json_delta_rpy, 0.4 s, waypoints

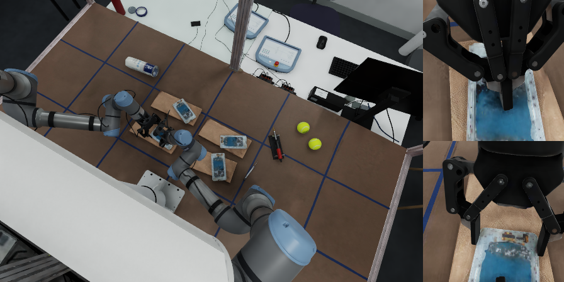R 339 144 44, 0 59 -81, 100 1 0, 0. L 348 199 29, -8 -41 -91, -98 18 0, 81. Camera 143 -292 1247, 25 13 -96, 48 -88 0

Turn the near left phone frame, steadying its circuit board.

{"right": {"position": {"x": -0.1, "y": 0.0, "z": 0.1}}, "left": {"position": {"x": 13.1, "y": -3.2, "z": 0.0}, "rotation": {"roll": 0.0, "pitch": -0.4, "yaw": -11.9}, "grip": 0.79}}
